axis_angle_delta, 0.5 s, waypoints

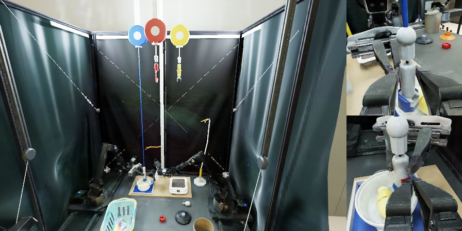R 244 136 112, 15 97 -20, 99 -16 1, 0. L 232 158 130, -41 -91 -3, -91 42 -3, 21. Camera -999 -168 1026, 96 6 -28, 6 -100 1

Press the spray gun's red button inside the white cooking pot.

right position: -1.7 0.2 -0.8; rotation: -0.28 -0.14 0.95 1.4
left position: -1.0 -0.1 -0.9; rotation: 0.55 0.17 -0.81 1.0; gripper: 0.0
